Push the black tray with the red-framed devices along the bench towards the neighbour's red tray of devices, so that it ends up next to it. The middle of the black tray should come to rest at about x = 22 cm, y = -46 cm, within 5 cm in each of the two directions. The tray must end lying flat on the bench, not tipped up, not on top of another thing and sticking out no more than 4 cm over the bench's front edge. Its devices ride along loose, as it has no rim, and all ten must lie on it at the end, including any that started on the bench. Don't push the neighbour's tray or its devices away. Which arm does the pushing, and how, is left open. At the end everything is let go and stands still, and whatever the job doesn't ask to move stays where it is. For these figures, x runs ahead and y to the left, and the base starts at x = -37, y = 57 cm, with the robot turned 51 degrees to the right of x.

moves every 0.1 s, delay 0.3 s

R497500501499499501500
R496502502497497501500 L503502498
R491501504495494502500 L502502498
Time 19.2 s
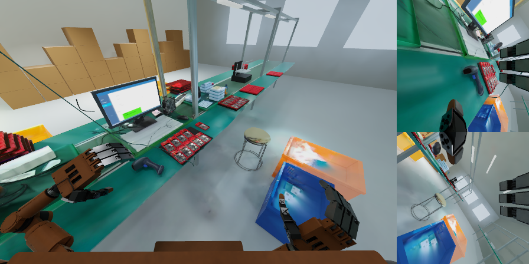C538 R606645317499535594400498500114e604643226 L393640342501594533500467594121e404640264 E500537

R487501505494492503500 L501502499
R481500507493490504500 L502502499
R477498509491488505500 L502501499
R473497509489486504500e521494486
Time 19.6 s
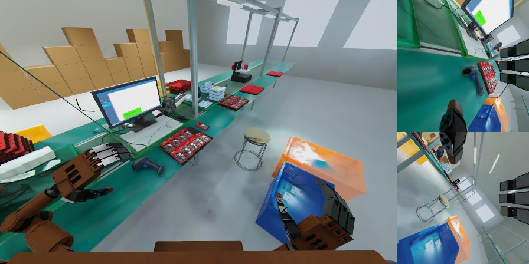C538 R602644319490539592401493492114e606642223 L393640342501594533500467594121e404640264 E500537

R472498509489485503500e522494487
R473499510489485501500
R473499510488485500500
R472499510488485498500
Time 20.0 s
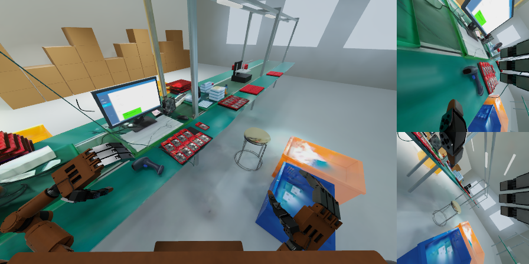C538 R590642323469549582405484474114e613641218 L393640342501594533500467594121e404640264 E500537

R472499510489485497500
R473499511489484496500
R473499511489484495500
R472500511490483493500e519492499
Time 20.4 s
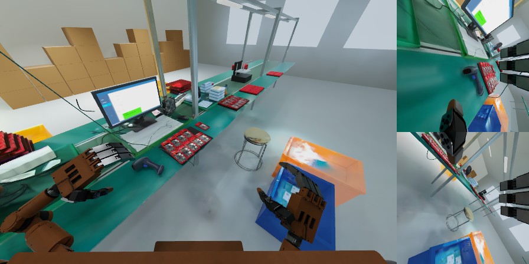C538 R578640328454561564412480457114e621638215 L393640342501594533500467594121e404640264 E500537

R471500511491483492500e518493502
R472500512492483491500
R472501512492483490500
R472500514494483489500
